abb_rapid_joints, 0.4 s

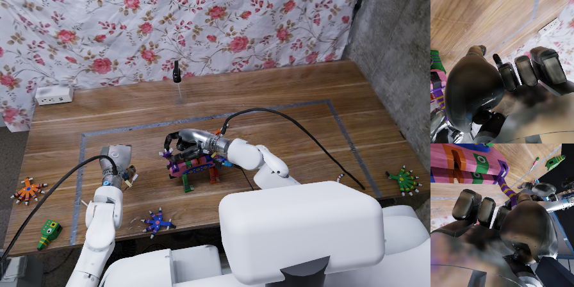R joints -44 -19 -38 -112 -26 -18 25, 489 172 185, -15 85 -51, -98 -18 -1, 9, tips 4 -162 234, 5 -179 236, 9 -149 145, 31 -152 139, 49 -153 126. L joints 81 42 -1 -124 64 13 -11, 523 298 124, 45 -7 -89, 88 22 43, 21, tips -31 155 225, -30 185 222, -17 158 128, 3 162 122, 21 171 111. Camera -174 120 1060, 61 -9 -78, -15 -99 0
T_ROB_R: MoveAbsJ [-44.2,-19.0,-37.8,-111.7,-25.7,-17.8,24.9], vmax, fine, tool0;
T_ROB_R: g_MoveTo 9.4;
T_ROB_R: Set_thumb [4.4,-161.7,234.3];
T_ROB_R: Set_index [4.7,-179.0,235.7];
T_ROB_R: Set_middle [9.1,-149.4,144.8];
T_ROB_R: Set_ring [30.7,-152.3,138.6];
T_ROB_R: Set_little [49.4,-152.8,126.1];
T_ROB_L: MoveAbsJ [81.4,41.8,-1.2,-123.8,63.8,13.1,-10.9], vmax, fine, tool0;
T_ROB_L: g_MoveTo 21.3;
T_ROB_L: Set_thumb [-31.3,155.5,224.5];
T_ROB_L: Set_index [-30.1,185.4,221.5];
T_ROB_L: Set_middle [-17.0,158.5,127.7];
T_ROB_L: Set_ring [3.2,162.2,121.9];
T_ROB_L: Set_little [20.6,171.1,110.9];

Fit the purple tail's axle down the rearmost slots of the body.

T_ROB_R: MoveAbsJ [-44.4,-19.0,-38.0,-110.3,-25.6,-16.6,24.1], vmax, fine, tool0;
T_ROB_R: g_MoveTo 0.0;
T_ROB_R: Set_index [4.7,-178.9,235.7];
T_ROB_L: g_MoveTo 24.2;
T_ROB_L: Set_thumb [-31.1,156.1,224.2];
T_ROB_L: Set_index [-29.9,184.6,221.3];
T_ROB_L: Set_ring [3.2,162.1,122.0];
